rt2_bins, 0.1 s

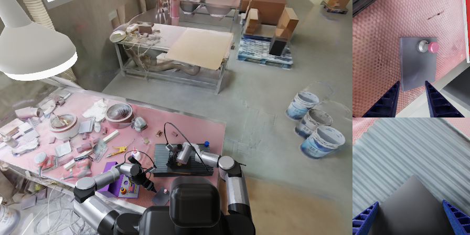R 500 38 109, 34 32 -88, 68 -74 -1, 99. L 291 166 72, -14 -51 -85, -54 -68 50, 42. Camera -73 43 1234, 66 -3 -75, -2 -100 2

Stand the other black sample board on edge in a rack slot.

0 125 118 128 128 127 130 9 128 128 128 128 128 128 150
